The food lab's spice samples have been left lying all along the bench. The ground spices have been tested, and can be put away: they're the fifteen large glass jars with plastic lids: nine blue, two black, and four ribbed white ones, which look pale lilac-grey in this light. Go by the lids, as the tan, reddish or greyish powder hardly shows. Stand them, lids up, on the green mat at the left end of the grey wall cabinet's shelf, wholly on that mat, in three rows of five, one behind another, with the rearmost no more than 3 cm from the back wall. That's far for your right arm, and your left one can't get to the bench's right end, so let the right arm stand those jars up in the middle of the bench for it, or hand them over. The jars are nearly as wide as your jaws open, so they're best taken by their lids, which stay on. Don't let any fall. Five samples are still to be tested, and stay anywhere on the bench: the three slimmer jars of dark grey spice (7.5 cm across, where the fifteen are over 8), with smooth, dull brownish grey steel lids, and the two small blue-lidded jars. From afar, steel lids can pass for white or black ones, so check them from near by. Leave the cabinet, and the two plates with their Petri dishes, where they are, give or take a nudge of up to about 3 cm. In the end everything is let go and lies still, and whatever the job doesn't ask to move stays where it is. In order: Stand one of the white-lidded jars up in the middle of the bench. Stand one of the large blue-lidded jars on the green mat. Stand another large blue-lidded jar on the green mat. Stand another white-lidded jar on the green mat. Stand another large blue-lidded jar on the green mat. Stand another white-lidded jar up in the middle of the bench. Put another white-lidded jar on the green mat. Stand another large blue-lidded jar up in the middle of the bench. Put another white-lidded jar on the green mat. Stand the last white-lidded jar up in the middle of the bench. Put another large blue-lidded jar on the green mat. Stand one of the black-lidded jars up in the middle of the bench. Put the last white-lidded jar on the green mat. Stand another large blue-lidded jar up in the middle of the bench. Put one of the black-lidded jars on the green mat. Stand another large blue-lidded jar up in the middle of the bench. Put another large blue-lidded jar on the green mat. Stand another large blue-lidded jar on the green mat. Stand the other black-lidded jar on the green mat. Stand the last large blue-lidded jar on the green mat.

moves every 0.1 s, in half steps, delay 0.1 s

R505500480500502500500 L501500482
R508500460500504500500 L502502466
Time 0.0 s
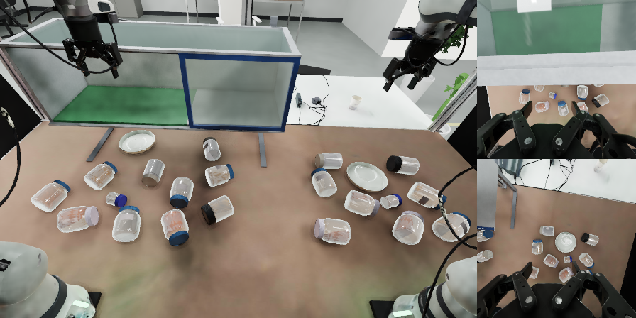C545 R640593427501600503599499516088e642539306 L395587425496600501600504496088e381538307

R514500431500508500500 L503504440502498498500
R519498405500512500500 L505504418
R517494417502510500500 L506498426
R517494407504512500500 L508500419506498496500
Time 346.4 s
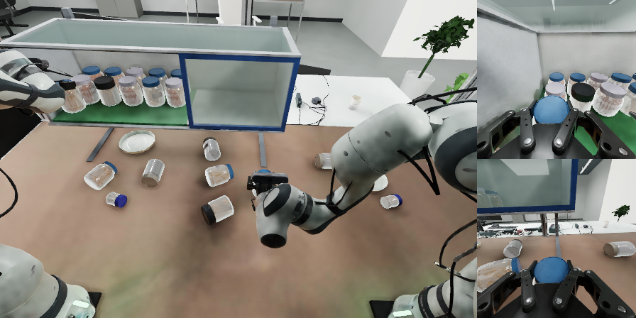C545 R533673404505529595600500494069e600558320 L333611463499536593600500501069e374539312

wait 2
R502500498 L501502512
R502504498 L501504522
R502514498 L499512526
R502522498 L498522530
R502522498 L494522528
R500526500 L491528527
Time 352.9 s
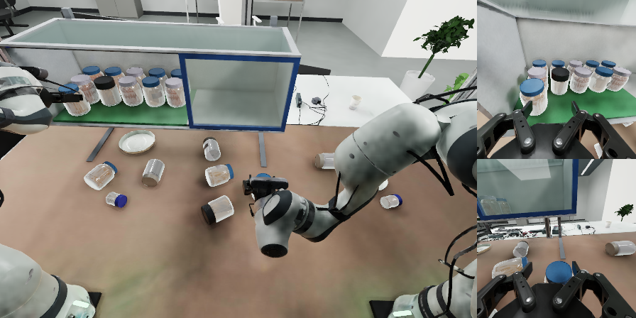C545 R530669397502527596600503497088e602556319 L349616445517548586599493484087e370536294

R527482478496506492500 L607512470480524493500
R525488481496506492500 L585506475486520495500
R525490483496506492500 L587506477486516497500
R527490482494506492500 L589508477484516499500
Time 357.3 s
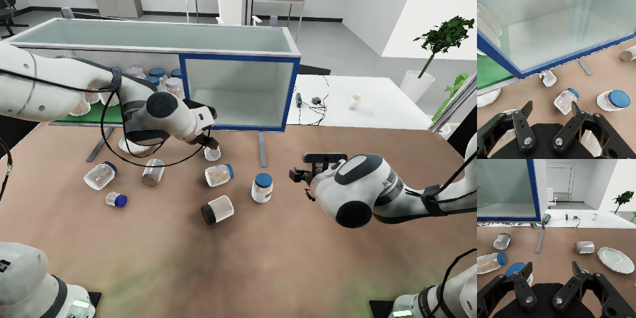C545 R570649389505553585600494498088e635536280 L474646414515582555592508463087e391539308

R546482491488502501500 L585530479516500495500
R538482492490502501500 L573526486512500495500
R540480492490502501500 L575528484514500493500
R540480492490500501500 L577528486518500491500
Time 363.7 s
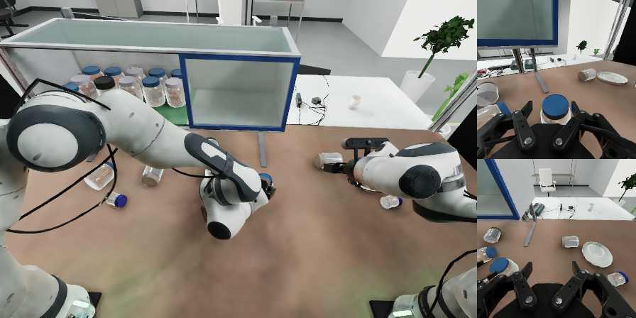C545 R594642387502566575600496501088e647539260 L531675398542537583589500455087e422565332

L525534523
L523532521
L521530519
L521532521
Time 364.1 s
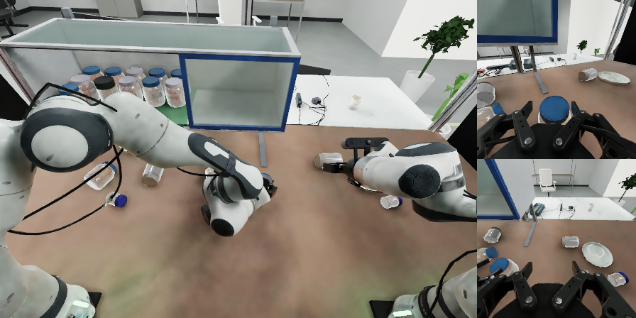C545 R594642387502566575600496501088e647539260 L533676400542537583589499455087e423567334

L521532521
L519532519
L519532515
L517530513
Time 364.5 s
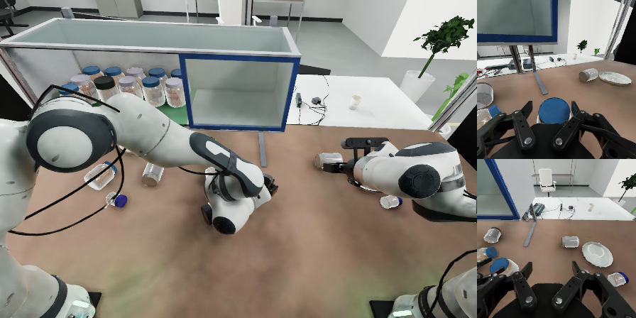C545 R594642387502566575600496501088e647539260 L533677402542537583589499455087e424568335

L515528509
L515528509
L512526507
L512526507
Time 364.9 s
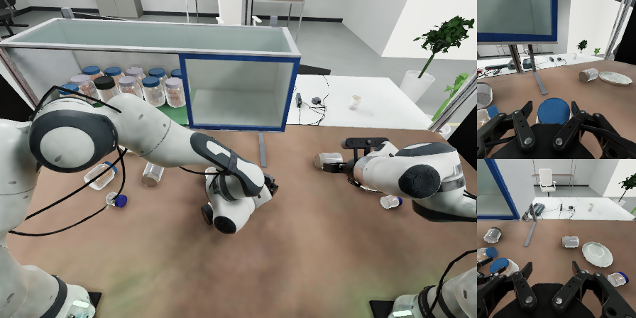C545 R594642387502566575600496501088e647539260 L534678403542537583589500455087e425570336

L510524507
L508518506
L504510504
hold
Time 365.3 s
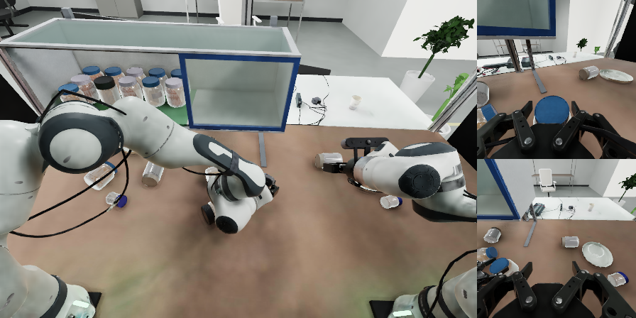C545 R594642387502566575600496501088e647539260 L535681404542538582589500455087e425572337

L500496500
L498492498
L498494496
L496494496
L496494496
L496494496
L496494496
L496496498
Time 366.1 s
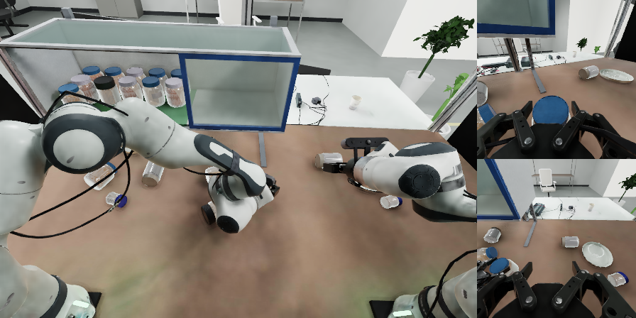C545 R594642387502566575600496501088e647539260 L536681404542538582589500454087e426573337

L496496498
L496496498
L496496496
L496496496
L496498496
L496498498
hold
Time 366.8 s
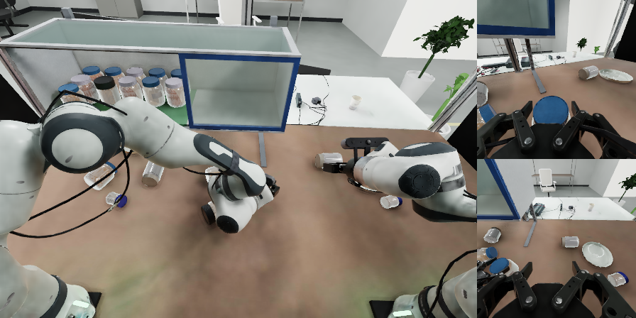C545 R594642387502566575600496501088e647539260 L536681403542538582589500454087e425572337

hold
hold
hold
L500502500500498500474
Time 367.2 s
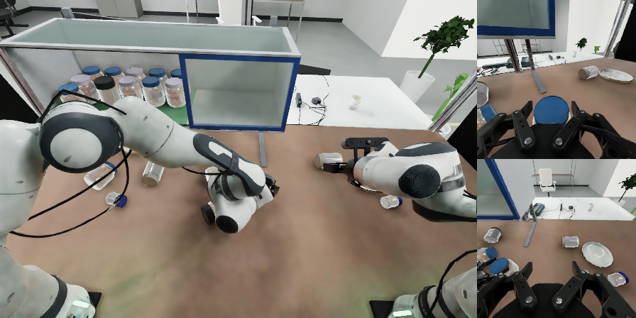C545 R594642387502566575600496501088e647539260 L535680403542538582589500454087e425572337

L500502500500498500475
L500502500500498500475
L500502500500498500491
L500502500500498500493
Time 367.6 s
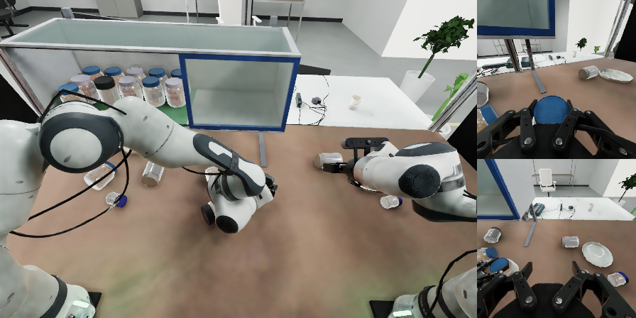C545 R594642387502566575600496501088e647539260 L535680403542538582589500454069e425572337

L500502500500498500493
L500502500500498500493
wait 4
L500502500500498500487
hold
hold
hold
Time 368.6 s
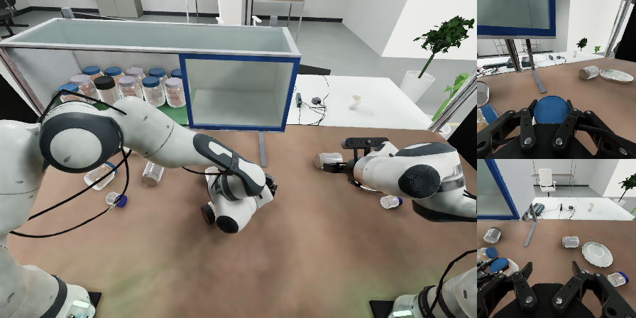C545 R594642387502566575600496501088e647539260 L535680403542538582589500455069e425572337

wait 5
L500492502
L498482502
L490460503
L480438505
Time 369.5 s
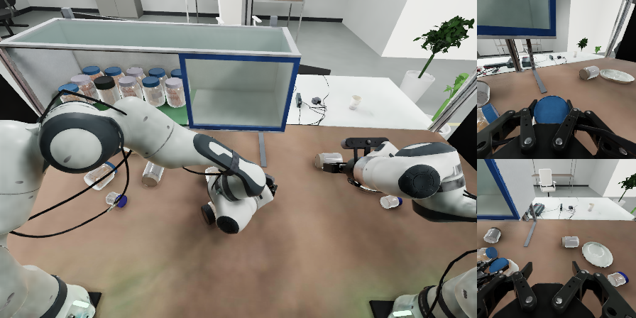C545 R594642387502566575600496500088e647539260 L535680403541539583590500456069e425571336

L462410508500498502490
L444384509500498502490
L421362512500496502490
L401352513502496502490
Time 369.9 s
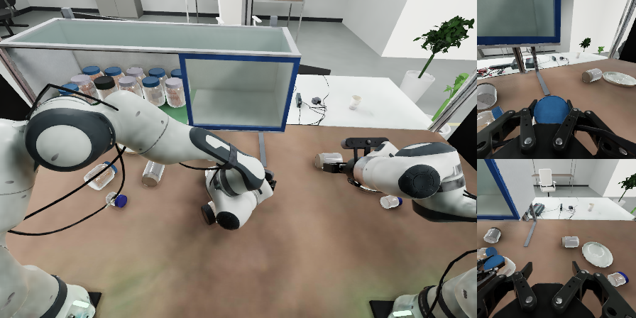C545 R594642387502566575600496500088e647539260 L531671405538539584591500459069e421565333

L416382509
L408388505502498502490
L402390503500496502490
L392382506500494502490
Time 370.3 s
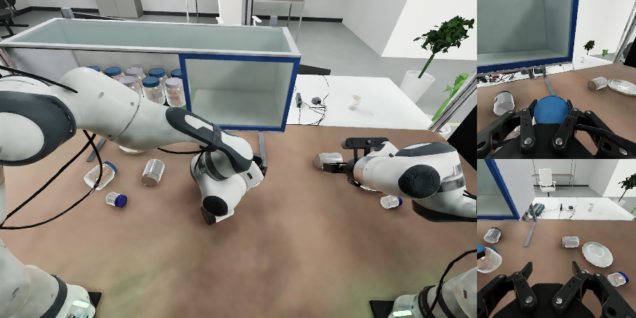C545 R594642387502566575600496500088e647539260 L519657407534539585593501462069e412553325

L382368510502492502490
L410392507
L406390505504496502490
L400392506502494502490
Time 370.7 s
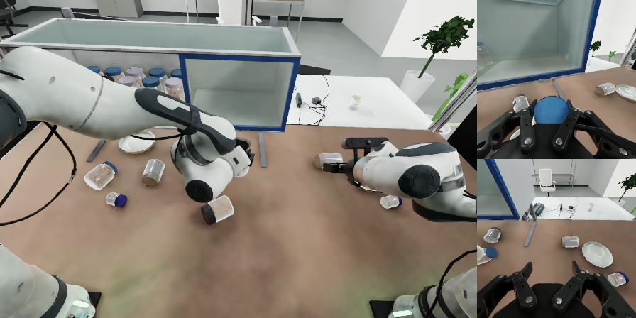C545 R594642387502566575600496500088e647539260 L506643410530539587594501467069e403545316

L386384508502492502490
L377372513504492502490
L404396507504494502490
L402396505504494502490
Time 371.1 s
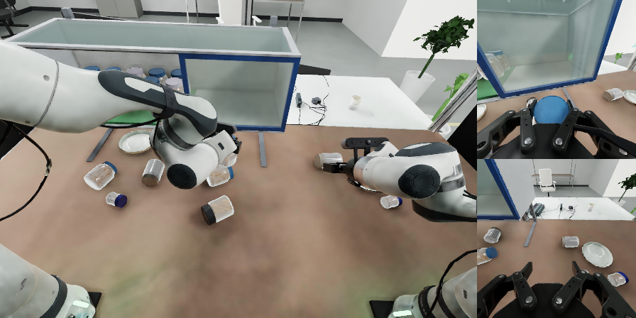C545 R594642387502566575600496500088e647539260 L492630412525539588596502472069e395539305

L398398506504492502490
L385392516504492500490
L371384525504490500490
L377392529506490500490
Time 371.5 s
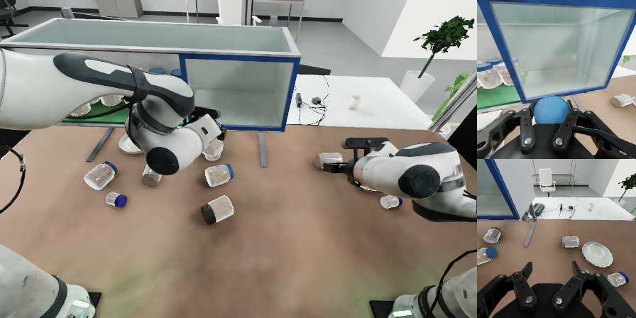C545 R594642387502566575600496500088e647539260 L475617416519539590598502479069e388536293

L389404528506492500490
L403418523506494500490
L435442514
L437446519502498502490
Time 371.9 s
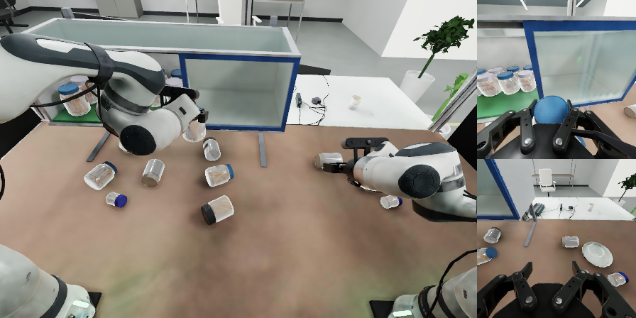C545 R594642387502566575600496500088e647539260 L463609421515537592599502484069e384536287

L433446526502496502490
L424442536504496500490
L437446527
L438446535504498500490
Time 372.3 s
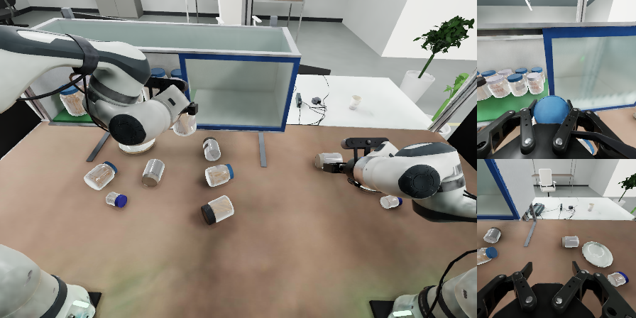C545 R594642387502566575600496500088e647539260 L453606426510538592599502489069e382535285

L438444543
L433442554506500502490
L450446543
L453456555506502502490
